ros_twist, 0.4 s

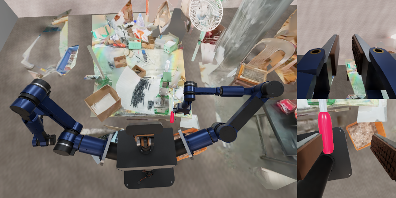R 233 -264 376, 11 -2 -99, -19 -98 0, 62. L 353 638 646, 98 3 20, 4 -100 -5, 17. Camera -186 -16 1457, 46 -1 -89, -5 -100 -1

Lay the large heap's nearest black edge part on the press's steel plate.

right_twist: {linear: {x: 0.000, y: 0.000, z: 0.000}, angular: {x: 0.00, y: 0.00, z: 0.00}}
right_gripper: {position: 0.063}
left_twist: {linear: {x: -0.005, y: 0.057, z: -0.046}, angular: {x: -0.10, y: -0.07, z: 0.17}}
left_gripper: {position: 0.017}
